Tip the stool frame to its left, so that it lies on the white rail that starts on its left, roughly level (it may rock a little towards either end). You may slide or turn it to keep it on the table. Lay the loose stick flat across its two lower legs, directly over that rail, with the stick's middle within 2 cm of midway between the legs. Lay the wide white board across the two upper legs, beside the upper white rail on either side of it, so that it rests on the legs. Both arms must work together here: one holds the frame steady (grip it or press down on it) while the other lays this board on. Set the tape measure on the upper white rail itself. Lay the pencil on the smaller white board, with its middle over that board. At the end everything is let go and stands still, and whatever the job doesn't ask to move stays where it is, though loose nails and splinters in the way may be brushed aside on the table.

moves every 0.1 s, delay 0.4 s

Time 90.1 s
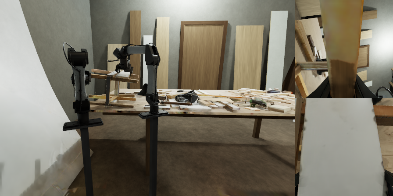C511 R453515579496571571599510495098 L385515552504490599510401490027

R498499501
R498496501
R499492500
R499488500
R500485499
R500480498
R499479498502500501500
R499471484508501501500
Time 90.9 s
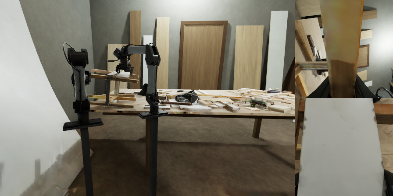C511 R454515578496571570599509496098 L385515552504490599510401490027

R499467471514502500500
R500472475513503500500
R504479488510504501500
R507492502506506500500
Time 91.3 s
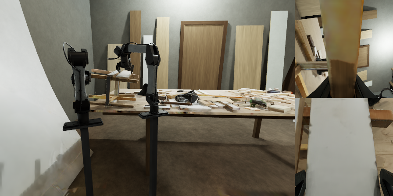C511 R455511578496571570599510496098 L385515552504490599510401490027

R503498505504505499500
R501499504503504499500
R500500504503504499500
R500501503502503500500
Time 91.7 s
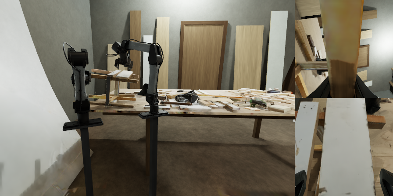C511 R454503569493564576599510500098 L385515552504490599510401490027

R499502503
R497503502
R497503502
R496503501
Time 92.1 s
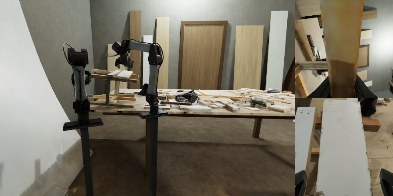C511 R455502570496562578599510497098 L385515552504490599510401490027

R496503501
R496502501
R497501501
R497500501
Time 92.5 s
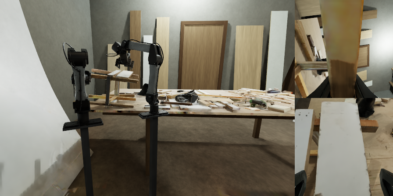C511 R456502570498561579599510495098 L385515552504490599510401490027

R498499500
hold
hold
hold
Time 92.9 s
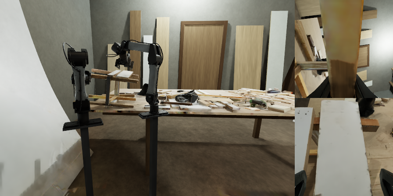C511 R455503571498562579599509495098 L385515552504490599510401490027

R512500508497502499500 L499501498500500500540
R524499517494504499500 L499501497500500500540
R534499524492505499500 L499500496500499499540
R527498517492502499500 L493492498502496499510
R525498512491500499500 L490490494503494498505
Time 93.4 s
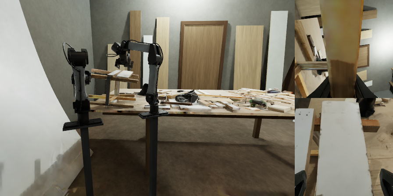C511 R455503571498562579599510495098 L386516552505490599511401490031

R527500511490499499500 L487492490502494498500
R533502515489500499500 L486494486502493497500
R527502510491499499500 L485492490502493497500
R524503509491498499500 L486495487501493497500
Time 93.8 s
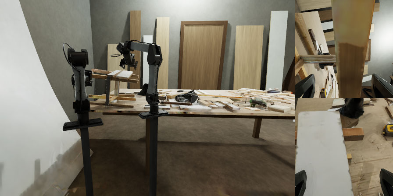C511 R465503579506564576598509485098 L389518551511492599512401491074

R525505511491498500500 L485496483501493497500
R531505516491499501500 L485498477500493496500
R524503511492498501500 L486497483500494496500
R520504511493497502500 L487499484499495495500
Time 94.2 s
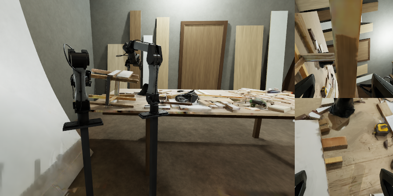C511 R475503585511569572597508478098 L389518547511491599513401489074

R520506513494496502500 L487502483499495494500
R527509518494498502500 L486504478498494494500
R520507516496497502500 L487500483499494494500
R516509518497496502500 L488498492499495493500
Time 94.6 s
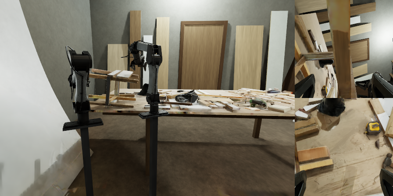C511 R486506591515574566596505473098 L388517539510489599515402487074

R515512521498496503500 L488499500498495492500
R520516525498496503500 L487502503498494491500
R516515521498497503500 L486501503498493491500
R514515522499496502500 L485500503498493492500
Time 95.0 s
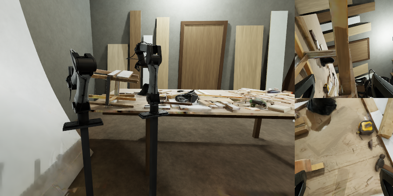C511 R496509595518577561595502469098 L388517532510488599517402487074

R514516524501495502500 L485498503499493492500
R519520528501496502500 L486497503499493493500
R515516523501496502500 L487496503500494495500
R514515525501496502500 L489495502500495497500
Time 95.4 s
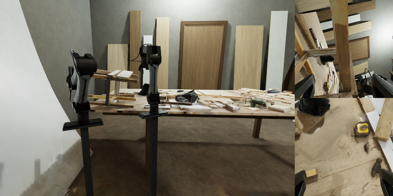C511 R504513601519579558594501467098 L388518532512489599516402487074

R514516525502496503500 L492494502501496499500
R518521528502496502500 L495494502
R515519522502496502500 L498496501
R514519523502496502500 L500498501
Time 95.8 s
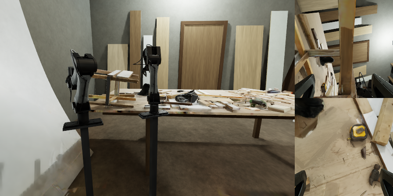C511 R512520607521580557594500466098 L387519532508491599510401490074

R514518524503496502500
R518523528504496502500
R515520522503496502500
R514521522503496502500
